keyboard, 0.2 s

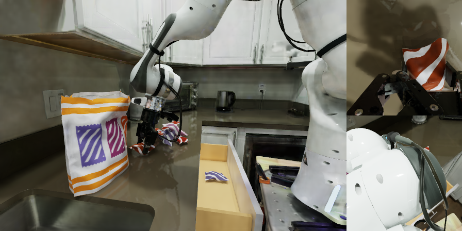R -127 281 650, -26 95 -16, 56 1 -83, 57. Camera 308, 0 21 98, 100 -1 0

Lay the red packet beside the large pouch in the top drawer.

> d8 r34 w7 x40
